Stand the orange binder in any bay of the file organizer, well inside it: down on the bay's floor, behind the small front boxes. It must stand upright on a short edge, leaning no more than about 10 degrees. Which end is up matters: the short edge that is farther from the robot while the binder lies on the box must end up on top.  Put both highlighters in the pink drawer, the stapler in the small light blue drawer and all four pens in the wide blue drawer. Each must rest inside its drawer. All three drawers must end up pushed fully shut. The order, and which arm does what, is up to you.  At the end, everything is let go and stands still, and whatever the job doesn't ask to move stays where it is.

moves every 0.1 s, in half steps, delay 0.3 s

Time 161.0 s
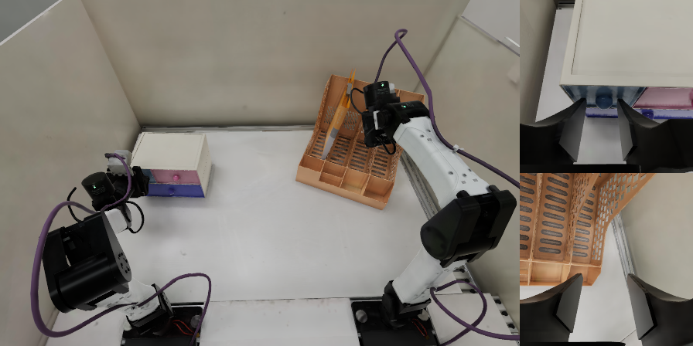C552 R594636389551562559585453476055 L402667380499528596600502500041

L549514336476520476500
L543468331481516479500
L538436345487514483500
L526436382491510491500
L510438415498504496500
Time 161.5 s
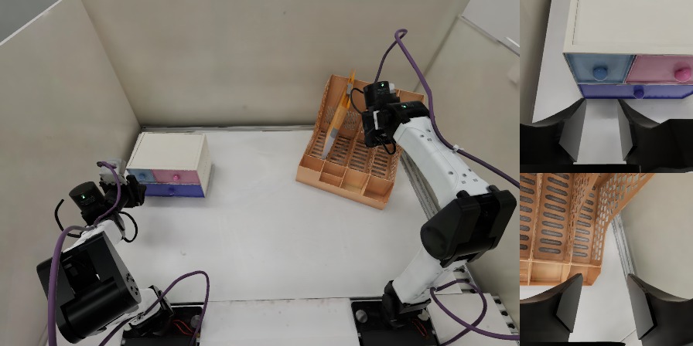C552 R594636389551562559585453476055 L402663367503530595600499497041

L505468452498504498500
L502494474498502498500
L509512487496504496500
L511516489496504496500
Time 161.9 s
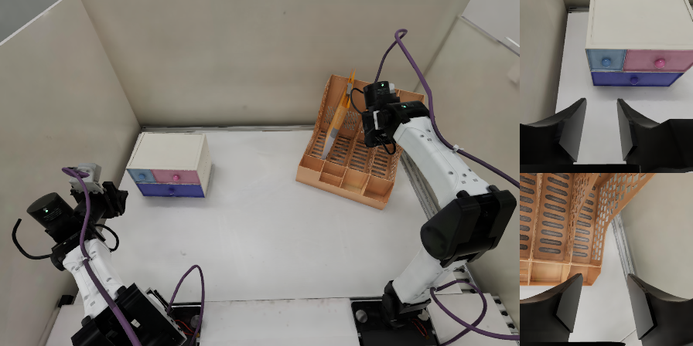C552 R594636389551562559585453476055 L400646351499526596600503500041

L511516489496504494500
L511516489496504494500
L511516489496504494500
L511516489496504494500
L511516489496504496500
L509514491496504496500
L508512493
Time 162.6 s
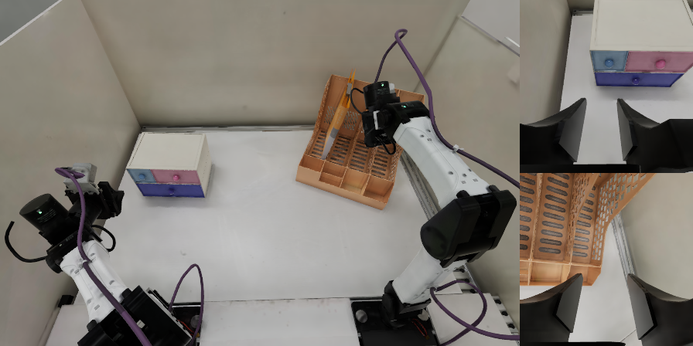C552 R594636389551562559585453476055 L400645350499526597600503500041

L506510496
L504508498
L502506500
L500504500
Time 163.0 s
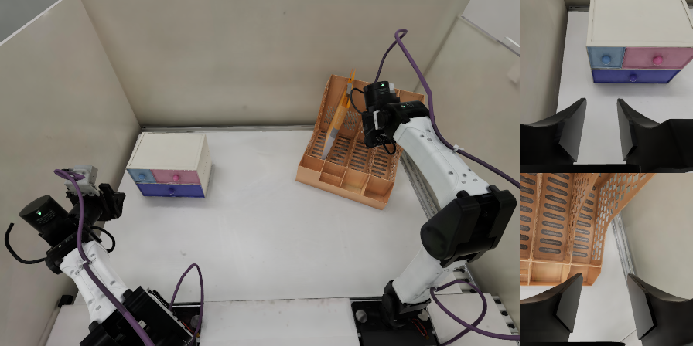C552 R594636389551562559585453476055 L401646349501527596600502499041

hold
L500504500
L500504500
hold
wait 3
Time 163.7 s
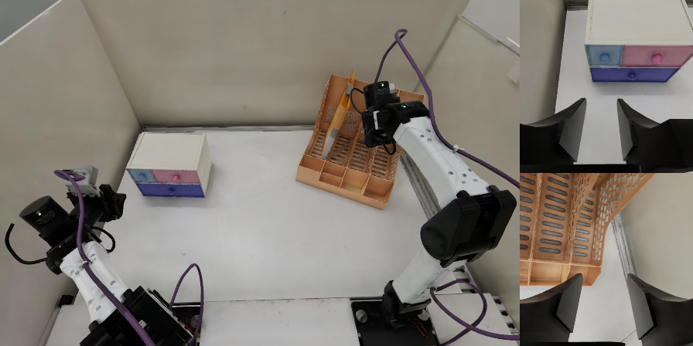C552 R594636389551562559585453476055 L401647349501528596600501498041

hold
hold
hold
hold
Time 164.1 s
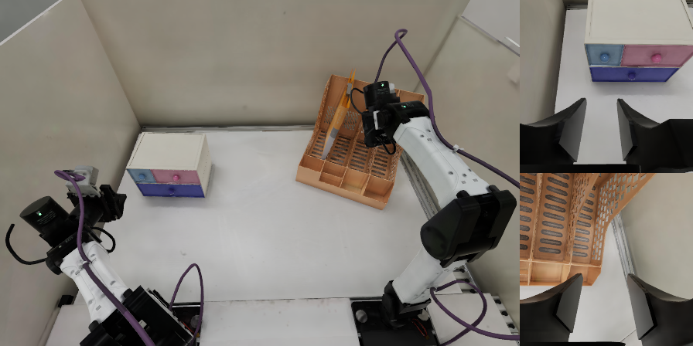C552 R594636389551562559585453476055 L401647348501528596600501498041

hold
hold
hold
hold
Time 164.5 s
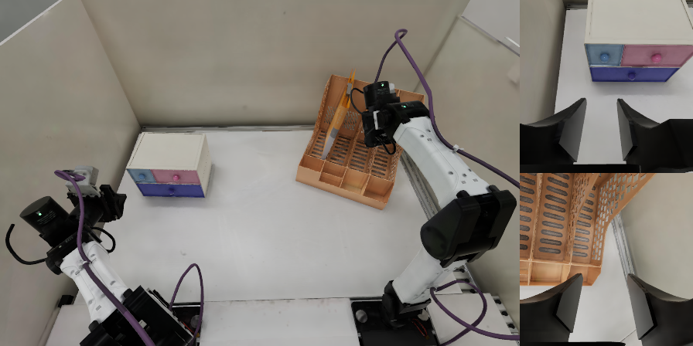C552 R594636389551562559585453476055 L401647348501528596600501498041

hold
hold
hold
hold
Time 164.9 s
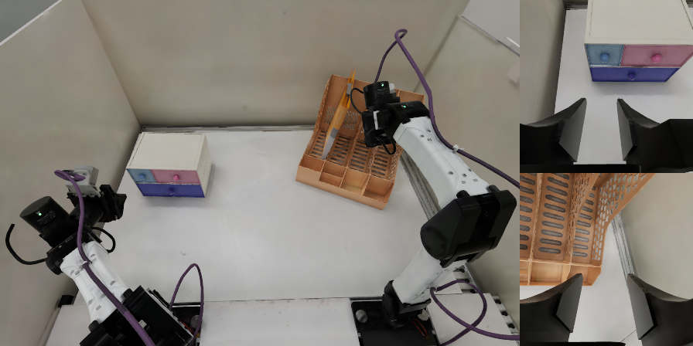C552 R594636389551562559585453476055 L401647348501528596600501498041

done
